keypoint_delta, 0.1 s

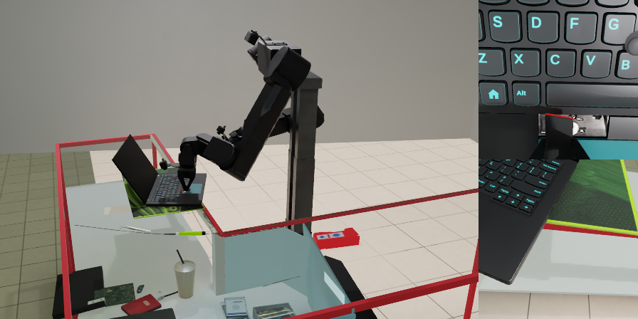R -111 732 2046, -82 52 -23, -35 -15 93, 99. L -207 772 1795, -8 100 0, -2 0 100, 13. Base. Camera 807, 0 34 94, 100 0 0

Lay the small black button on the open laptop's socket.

R500500500500500500500500500 L498498502498500495498500504
